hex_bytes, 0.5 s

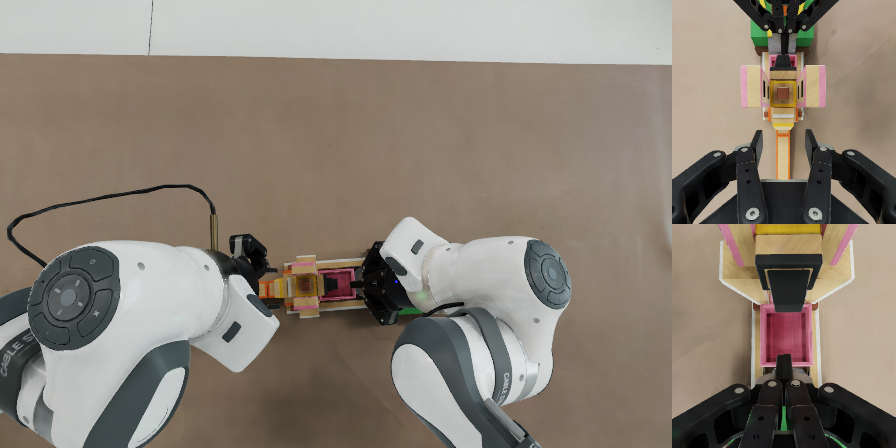R 53 725 7, -50 87 -3, -6 0 100, 2. L -82 630 0, 27 96 1, 7 -1 -100, 48. Camera 864, 2 99 15, 100 -2 0

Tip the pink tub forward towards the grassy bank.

809806801800800800FCE7FF7F682080080080073A
